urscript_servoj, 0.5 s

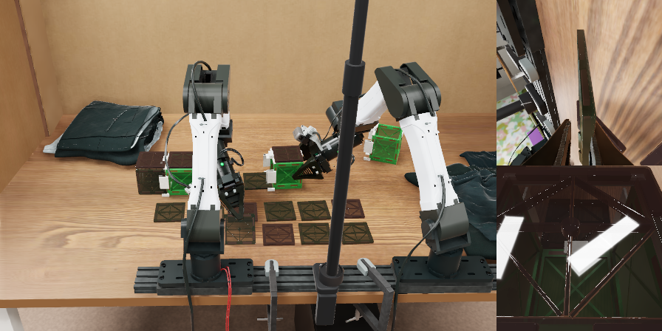R joints 20 130 79 -16 -55 -63, 386 31 41, -6 85 -53, 100 7 0, 77. L joints -3 126 70 -86 22 -92, 177 180 45, -74 -35 -58, 61 0 -79, 15. Camera -862 171 862, 84 -1 -54, -1 -100 0
servoj([0.3529, 2.2605, 1.3806, -0.2847, -0.9678, -1.0927]) # right
rq_move(40) # right
servoj([-0.0546, 2.1932, 1.2135, -1.4963, 0.3817, -1.6058]) # left
rq_move(214) # left

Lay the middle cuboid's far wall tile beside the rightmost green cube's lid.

rq_move(70) # right
servoj([-0.0498, 2.2721, 1.3371, -1.5198, 0.3774, -1.6032]) # left
rq_move(159) # left
